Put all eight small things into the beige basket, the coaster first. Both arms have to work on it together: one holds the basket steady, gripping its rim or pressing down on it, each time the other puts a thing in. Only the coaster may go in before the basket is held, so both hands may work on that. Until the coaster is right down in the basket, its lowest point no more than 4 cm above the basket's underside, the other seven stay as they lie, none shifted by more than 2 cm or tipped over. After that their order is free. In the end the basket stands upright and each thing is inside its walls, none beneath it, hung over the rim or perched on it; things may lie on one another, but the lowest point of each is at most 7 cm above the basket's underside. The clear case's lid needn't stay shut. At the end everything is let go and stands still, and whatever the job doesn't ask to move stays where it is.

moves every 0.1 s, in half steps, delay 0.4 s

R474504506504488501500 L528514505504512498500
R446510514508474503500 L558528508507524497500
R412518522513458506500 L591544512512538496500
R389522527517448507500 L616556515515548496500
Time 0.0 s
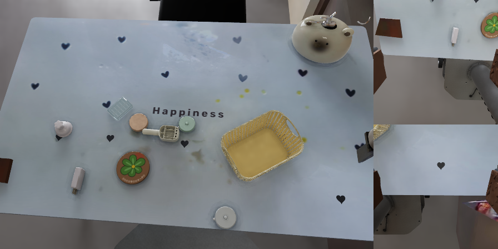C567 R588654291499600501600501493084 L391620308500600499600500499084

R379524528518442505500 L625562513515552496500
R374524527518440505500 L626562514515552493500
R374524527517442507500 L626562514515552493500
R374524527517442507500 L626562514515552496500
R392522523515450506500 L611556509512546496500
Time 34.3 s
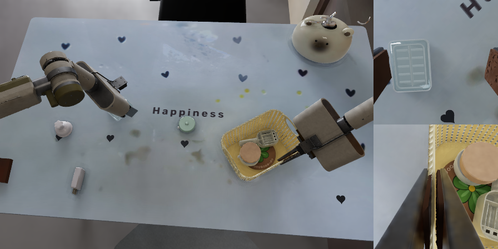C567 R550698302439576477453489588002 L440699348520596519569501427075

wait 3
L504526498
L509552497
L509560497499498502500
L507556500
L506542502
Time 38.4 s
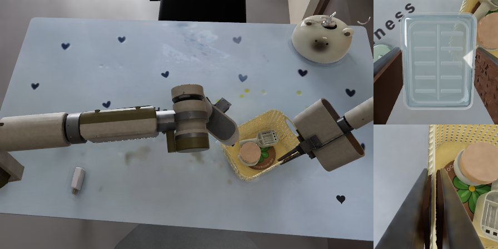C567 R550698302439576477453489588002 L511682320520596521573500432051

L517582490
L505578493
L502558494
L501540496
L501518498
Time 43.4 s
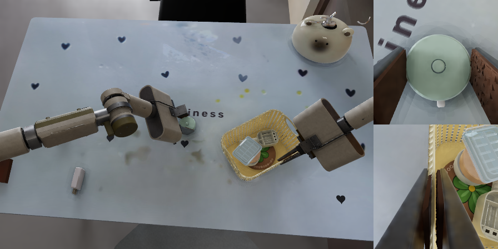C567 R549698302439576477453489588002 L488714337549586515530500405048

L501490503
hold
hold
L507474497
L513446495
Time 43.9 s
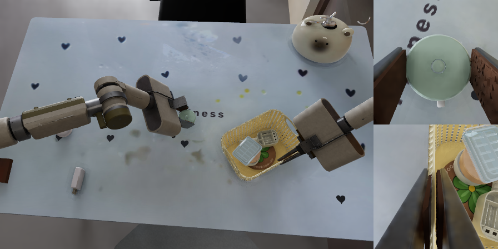C567 R549698302439576477453489588002 L488703338549586516530500404048

L551436486
L584436480
L614452469
L626466466
L632472460
L632474460
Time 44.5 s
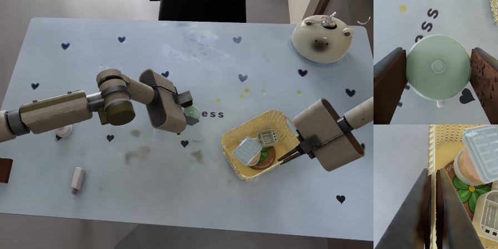C567 R549698302439576477453489588002 L495693335549586515531500405048

L623494463
L614512465
L585540472
L559560478
L532568486
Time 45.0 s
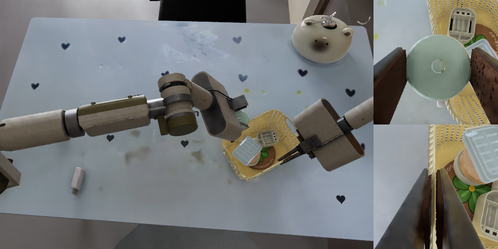C567 R549698302439576477453489588002 L530685327549586516530500405048

L515566493
L506550495
L502538497
L501518498
L500506500
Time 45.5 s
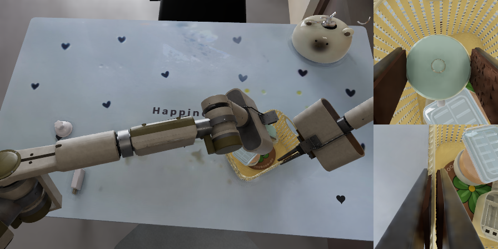C567 R549698302439576477453489588002 L543698323549586516530500405048

hold
hold
hold
hold
L501500498501502498514
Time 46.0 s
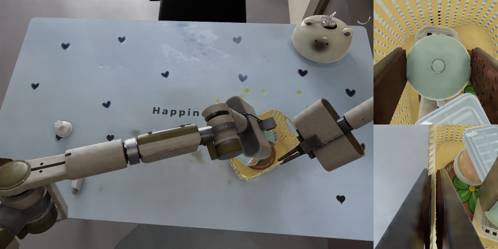C567 R549698302439576477453489588002 L543704322549586515530500405048

L501500498501502498513
L496502502500500500505
L500500500
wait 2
L498470499
L496442499
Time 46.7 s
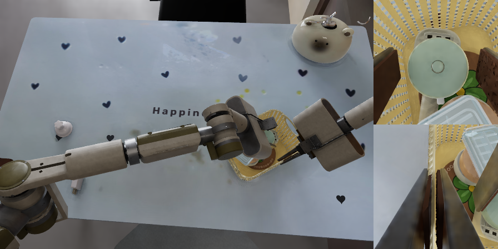C567 R549698302439576477453489588002 L544704322549586515529500404060

L478420500502510501480
L460410494502518501480
L429436494503528502492
L406466491503536502500
L383494487502544504500
L369510485502550504500
L364516486501552503500
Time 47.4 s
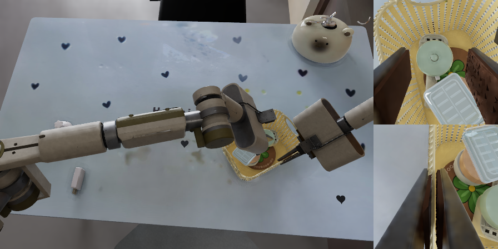C567 R549698302439576477453489588002 L538688320550586511519501402042

L366516483501552503500
L366516483503550502500
L366516483503550502500
L366516483502550504500
L367516481502552504500
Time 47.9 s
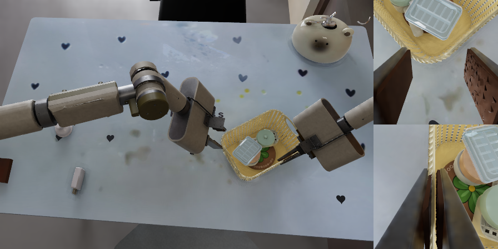C567 R549698302439576477453489588002 L506688314548587489472503404041

L369516482501552503500
L369516482501552503500
L370516481502552504500
L368516479502550504500
L368516479502550504500
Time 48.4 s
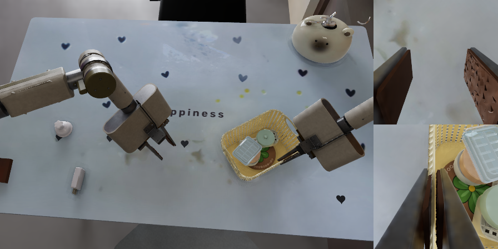C567 R549698302439576477453489588002 L471692309534589470429504430041

L367516481502552504500
L370516481503552502500
L373518480503550502500
L397514484502540504500
L423510488501530503500
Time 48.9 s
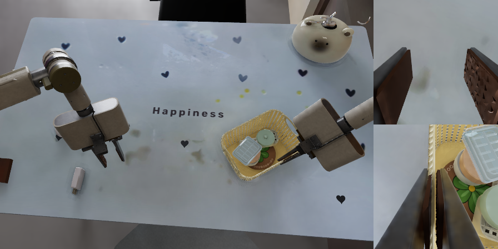C567 R549698302439576477453489588002 L436696303513591460404502473041

L461504493500514500500
L490502498
hold
hold
hold
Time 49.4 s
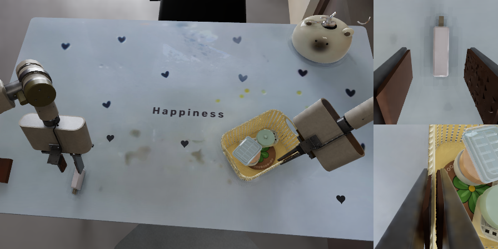C567 R549698302439576477453489588002 L409699299496591460401500511041

L502524494
L502548490499502502500
L500552486
L502550487
L500538490
L500528493
L499514497500500500465
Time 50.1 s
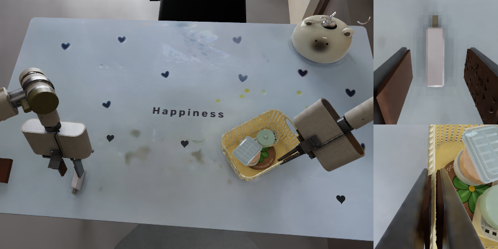C567 R549697302439576477453489588002 L409705297495591460401500512041

L499504497500500500465
L500500500500500500486
L500500500500500500490
L500500500500500500490
L500500500500500500490
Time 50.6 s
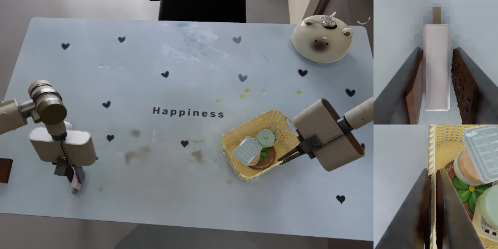C567 R549697302439576477453489588002 L409713295495591459401500512019

L500478500
L500454500
L502442501
L501440503
L501466503
L501490503
